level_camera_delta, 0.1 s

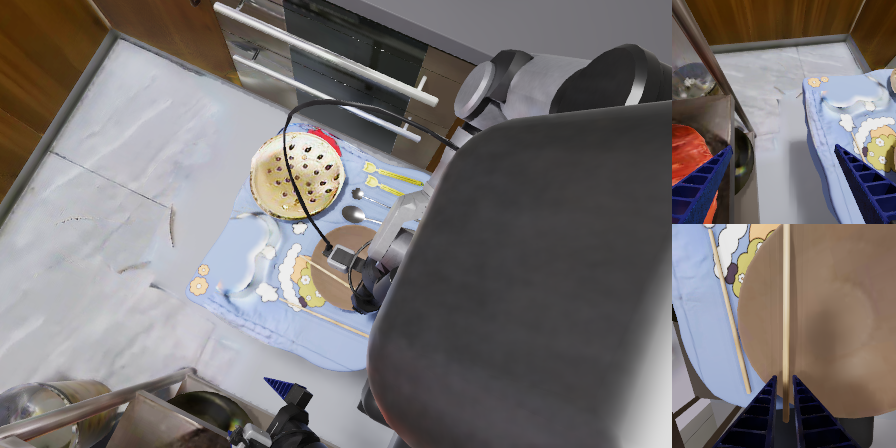R 60 1038 44, -25 96 -15, 49 26 83, 17. L -147 888 -154, -66 60 45, 55 -1 83, 103. Camera 1093, 0 98 18, 100 0 0

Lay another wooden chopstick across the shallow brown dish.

R492490499500499501501
